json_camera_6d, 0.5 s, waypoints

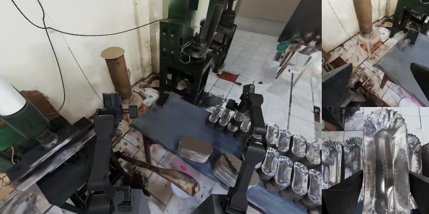R 517 36 916, 29 32 90, 82 41 -40, 56. L -209 18 728, -10 -16 98, 99 -9 8, 86. Camera 871, -1 -69 -72
{"right": {"position": [0.517, 0.036, 0.916], "rotation": [0.499, -0.855, 0.145, 0.818, 0.409, -0.404], "gripper": 0.056}, "left": {"position": [-0.209, 0.018, 0.728], "rotation": [-0.072, -0.983, -0.169, 0.993, -0.087, 0.084], "gripper": 0.086}}

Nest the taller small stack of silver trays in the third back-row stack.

{"right": {"position": [0.517, 0.049, 0.928], "rotation": [0.498, -0.855, 0.143, 0.816, 0.407, -0.410], "gripper": 0.049}, "left": {"position": [-0.209, 0.018, 0.728], "rotation": [-0.070, -0.983, -0.169, 0.993, -0.085, 0.083], "gripper": 0.086}}
